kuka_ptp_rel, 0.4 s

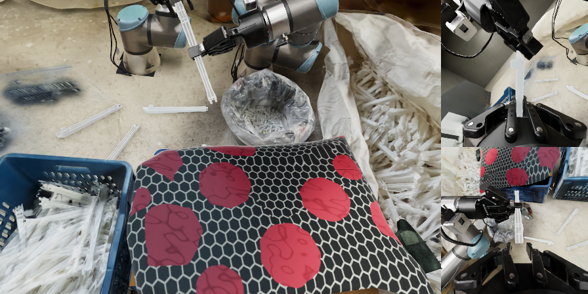R joints 92 -115 94 -70 -68 -194, 285 5 444, 0 37 -93, 29 -89 -36, 42. L joints 74 -108 132 -169 -141 -98, 387 55 401, 29 -89 -35, -65 9 -76, 17. Camera 924 147 842, -55 -1 -84, -11 99 6

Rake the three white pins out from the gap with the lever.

R: PTP_REL {A1 -3.07, A2 -6.16, A3 4.39, A4 -3.13, A5 2.24, A6 -0.48}
R: GRIP(42.4)
L: PTP_REL {A1 -0.19, A2 -0.25, A3 0.08, A4 0.05, A5 0.29, A6 -38.93}
L: GRIP(0.4)
